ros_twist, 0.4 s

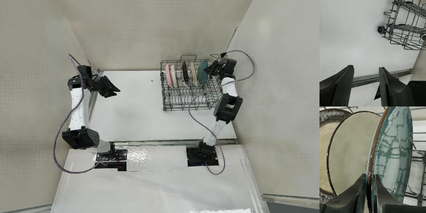R 563 -387 239, 88 38 -30, 22 -87 -43, 7. L 318 245 298, 53 -46 -71, 27 -70 66, 32. Camera -182 2 952, 51 -3 -86, -3 -100 2

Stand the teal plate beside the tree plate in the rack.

right_twist: {linear: {x: -0.002, y: 0.015, z: -0.050}, angular: {x: -0.17, y: -0.01, z: 0.00}}
right_gripper: {position: 0.000}
left_twist: {linear: {x: 0.000, y: 0.000, z: 0.000}, angular: {x: 0.00, y: 0.00, z: 0.00}}
left_gripper: {position: 0.032}
